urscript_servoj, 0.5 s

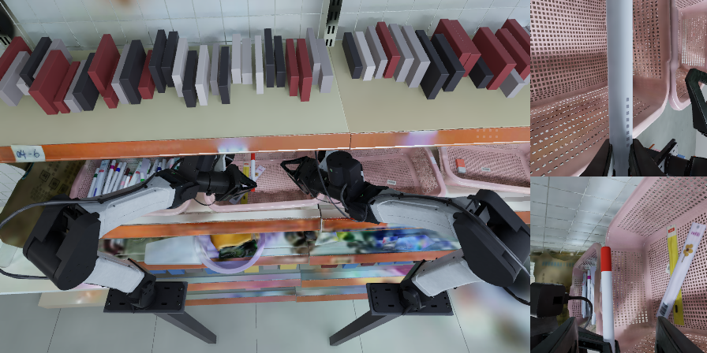R joints 44 84 40 24 -6 73, 302 -34 168, 59 73 -34, -1 -41 -91, 46. L joints -34 81 45 -5 30 -55, 269 72 136, 27 -77 -57, 0 -59 80, 11. Camera -178 20 867, 55 1 -84, 1 -100 -1
servoj([0.7676, 1.4658, 0.7002, 0.4165, -0.1122, 1.2740]) # right
rq_move(136) # right
servoj([-0.5871, 1.4175, 0.7905, -0.0954, 0.5192, -0.9652]) # left
rq_move(226) # left

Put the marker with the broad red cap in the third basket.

rq_move(135) # right
servoj([-0.6309, 1.5330, 0.8160, 0.1344, 0.6066, -1.1075]) # left
rq_move(255) # left
